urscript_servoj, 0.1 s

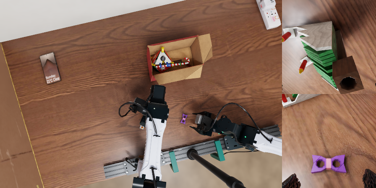R joints 55 55 6 12 -6 -6, 146 -25 71, 39 69 -61, 88 -47 3, 61. L joints -23 83 63 -70 0 -73, 223 165 128, 0 1 -100, 78 -62 0, 88. Camera 209 220 1043, 12 -3 -99, -23 -97 0
servoj([0.9527, 0.9576, 0.1115, 0.2178, -0.1031, -0.1011]) # right
rq_move(89) # right
servoj([-0.4089, 1.4556, 1.1051, -1.2221, -0.0033, -1.2735]) # left
rq_move(15) # left

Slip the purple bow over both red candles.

servoj([0.9436, 0.9529, 0.0735, 0.2062, -0.1220, -0.0927]) # right
rq_move(87) # right
servoj([-0.4006, 1.4419, 1.0965, -1.2239, -0.0007, -0.7058]) # left
rq_move(14) # left
